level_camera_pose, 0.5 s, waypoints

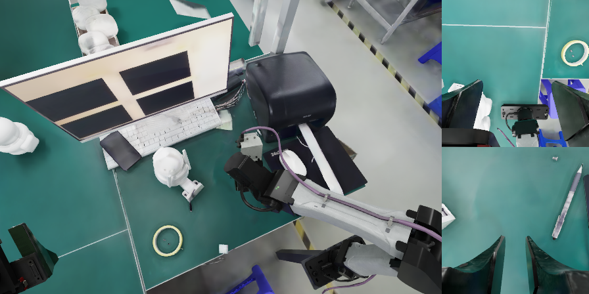R 71 713 208, -20 78 60, 97 8 21, 25. L -360 503 -33, -18 89 42, 92 0 39, 87. Camera 806, 1 92 39, 100 -1 0
R518678302480578560597508521025 L410626242482589542592500539087

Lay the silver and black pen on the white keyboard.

R533685318498571570599510492028
